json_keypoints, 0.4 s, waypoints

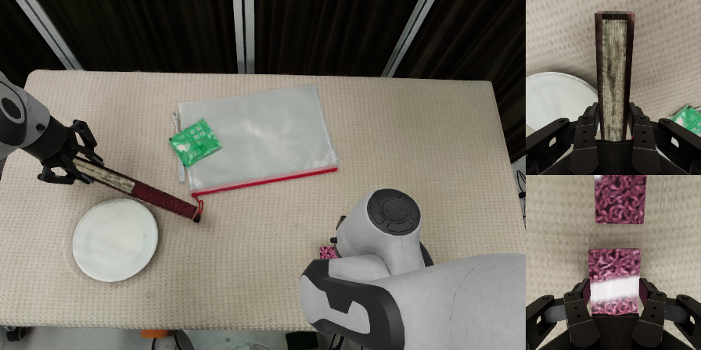R 314 -190 34, -4 1 -100, -100 -4 4, 55. L 469 329 107, -12 -32 -94, 94 -35 0, 31. Camera 188 -16 860, 35 -1 -94, 3 -100 2
{"right": {"points": [319.2, -190.5, 154.3, 351.5, -188.2, 32.8, 276.6, -191.4, 36.0]}, "left": {"points": [483.4, 367.0, 219.9, 493.2, 319.6, 107.2, 445.2, 337.7, 107.1]}}

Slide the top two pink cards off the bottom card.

{"right": {"points": [316.0, -157.8, 157.0, 346.9, -156.5, 35.2, 272.0, -158.3, 39.2]}, "left": {"points": [483.2, 367.3, 219.8, 478.7, 325.1, 107.1, 459.6, 332.3, 107.0]}}
